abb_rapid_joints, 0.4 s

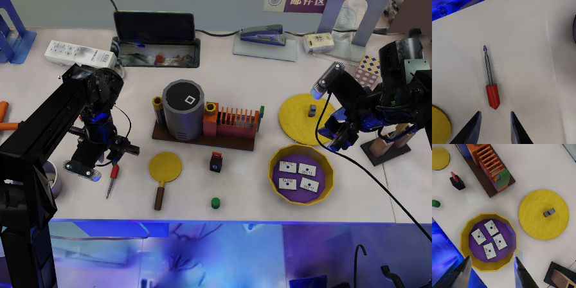R joints 5 92 96 -71 -21 -42, 358 -223 231, 33 38 -87, 76 -65 0, 42. L joints -10 122 103 -80 -3 -169, 366 243 60, -19 8 -98, 36 93 0, 33. Camera -11 8 840, 47 -2 -88, -2 -100 1
T_ROB_R: MoveAbsJ [4.8,92.4,96.0,-70.6,-20.8,-41.6], vmax, fine, tool0;
T_ROB_R: g_MoveTo 41.7;
T_ROB_L: MoveAbsJ [-10.4,122.3,102.6,-80.1,-2.9,-169.4], vmax, fine, tool0;
T_ROB_L: g_MoveTo 32.9;

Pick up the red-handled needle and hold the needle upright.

T_ROB_R: g_MoveTo 42.7;
T_ROB_L: MoveAbsJ [-9.4,122.9,103.8,-82.0,-0.7,-171.6], vmax, fine, tool0;
T_ROB_L: g_MoveTo 34.1;
